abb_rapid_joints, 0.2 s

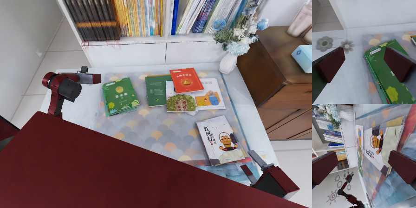R joints 61 -87 -70 -117 76 52 17, 327 -283 116, 79 51 -35, -30 -18 -94, 92. L joints -85 -85 100 -140 14 92 -22, 492 516 137, 69 17 -70, 25 -97 2, 69. Torso joints 564. Base. Head 19 57. Camera 91 18 725, 51 18 -84, 33 -94 0
T_ROB_R: MoveAbsJ [60.7,-86.7,-70.0,-116.6,76.3,52.1,17.2], vmax, fine, tool0;
T_ROB_R: g_MoveTo 92.0;
T_ROB_L: MoveAbsJ [-84.8,-84.7,100.1,-140.0,13.7,92.0,-21.6], vmax, fine, tool0;
T_ROB_L: g_MoveTo 69.2;
Set_torso [564.2];
Set_base [0.0,0.0,0.0];
Set_head [18.9,57.4];

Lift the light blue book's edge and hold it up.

T_ROB_R: MoveAbsJ [61.8,-88.6,-71.6,-118.5,71.2,52.6,20.0], vmax, fine, tool0;
T_ROB_R: g_MoveTo 91.6;
T_ROB_L: MoveAbsJ [-95.4,-92.5,108.6,-131.2,24.5,103.2,-27.1], vmax, fine, tool0;
T_ROB_L: g_MoveTo 69.7;
Set_base [0.0,0.0,-0.2];
Set_head [18.8,57.3];
